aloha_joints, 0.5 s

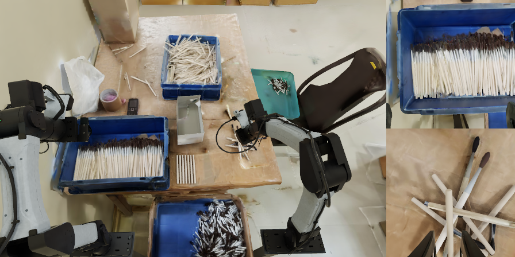R joints 16 108 71 -31 -4 -10, 403 -197 89, 34 18 -92, 46 -89 0, 23. L joints 13 76 98 -84 6 11, 270 376 355, 48 0 -88, 2 -100 1, 98. Camera -112 26 950, 55 -2 -84, -2 -100 1
[0.231, 1.331, 1.719, -1.473, 0.109, 0.185, 1.00, 0.287, 1.882, 1.232, -0.532, -0.076, -0.170, 0.23]

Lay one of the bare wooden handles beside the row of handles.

[0.231, 1.331, 1.719, -1.473, 0.109, 0.185, 1.00, 0.288, 1.940, 1.137, -0.368, -0.077, -0.178, 0.22]
